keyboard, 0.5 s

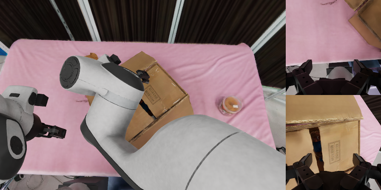R -16 607 258, 41 87 26, 75 -48 45, 85. L -292 559 83, 0 100 0, 100 0 -10, 85. Camera 855, 1 93 36, 100 -1 0

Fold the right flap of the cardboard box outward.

R> a6 f13 w11 q3
